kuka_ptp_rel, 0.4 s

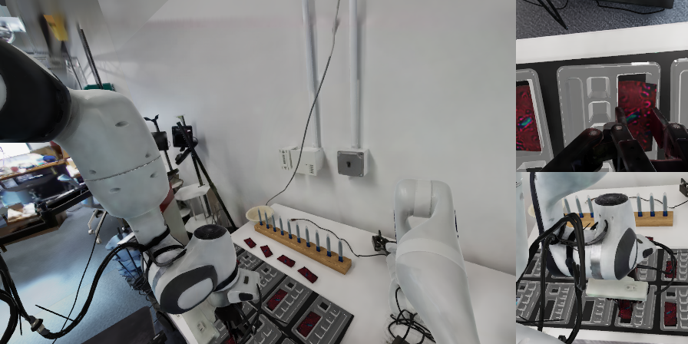R joints -6 22 4 -154 -8 175 0, 380 -2 44, -3 1 -100, -11 99 1, 28. Camera 290 -402 644, 50 80 -34, 81 -57 -16

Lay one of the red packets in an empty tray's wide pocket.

PTP_REL {A1 0.05, A2 0.87, A3 -0.07, A4 0.03, A5 0.21, A6 0.80, A7 -0.27}
GRIP(0.0)
